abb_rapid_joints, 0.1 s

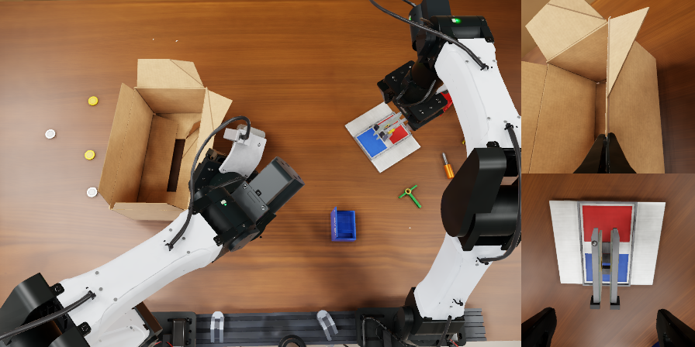R joints 0 117 103 -74 0 58, 396 -248 132, 0 1 -100, -86 -52 0, 64. L joints -50 81 54 -39 -55 -18, 293 110 189, 77 33 -55, -7 -80 -59, 3. Camera 32 32 908, 30 -1 -95, -2 -100 0
T_ROB_R: MoveAbsJ [0.1,117.3,102.6,-74.4,0.2,57.9], vmax, fine, tool0;
T_ROB_R: g_MoveTo 64.0;
T_ROB_L: MoveAbsJ [-50.0,81.4,53.7,-39.0,-54.6,-17.7], vmax, fine, tool0;
T_ROB_L: g_MoveTo 2.6;

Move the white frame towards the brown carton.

T_ROB_R: g_MoveTo 64.9;
T_ROB_L: MoveAbsJ [-49.9,82.5,51.9,-39.4,-54.9,-17.5], vmax, fine, tool0;
T_ROB_L: g_MoveTo 0.0;
